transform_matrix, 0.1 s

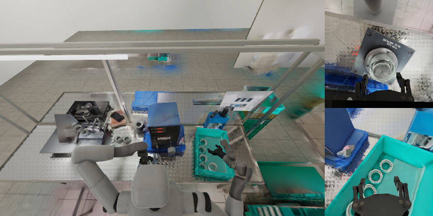R 360 -437 201, 76 31 -57, 38 -93 0, 72. L 273 99 142, -1 -1 -100, -25 97 0, 72. Camera -51 -53 1168, 66 2 -75, 0 -100 -2
right matrix: 0.525 0.378 0.762 0.360 0.217 -0.926 0.309 -0.437 0.823 0.003 -0.568 0.201; gripper: 0.072
left matrix: -0.969 -0.247 -0.005 0.273 -0.247 0.969 -0.006 0.099 0.006 -0.004 -1.000 0.142; gripper: 0.072

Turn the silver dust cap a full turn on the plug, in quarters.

left matrix: -0.722 -0.692 -0.004 0.278 -0.692 0.722 0.000 0.111 0.002 0.003 -1.000 0.142
